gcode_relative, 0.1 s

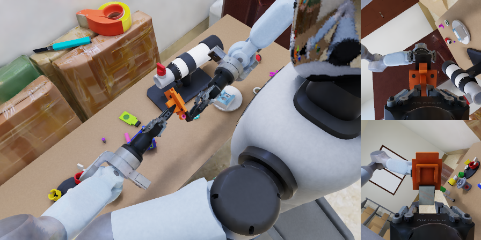R 279 5 671, -13 99 -5, 52 3 -85, 33. L 328 35 702, 13 -99 4, 53 3 -85, 12. Camera -15 357 1415, 36 -37 -86, -72 -70 0

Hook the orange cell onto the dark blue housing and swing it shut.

T1 G91 G1 X1.7 Y0.1 Z1.0 A-0.2 B-0.2 C0.1 S0.0
T2 G91 G1 X0.0 Y0.0 Z0.0 A0.0 B0.0 C0.0 S0.0
